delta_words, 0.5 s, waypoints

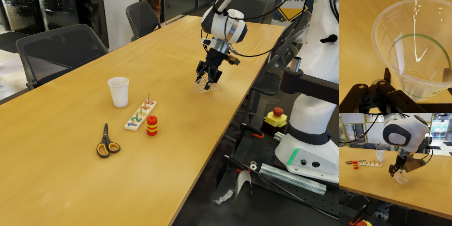R 152 551 1088, -39 90 -21, 48 0 -88, 71. Camera 587, 0 54 84, 100 0 0

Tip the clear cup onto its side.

R right 1 up 1 near 2 tipaway 0 open 1
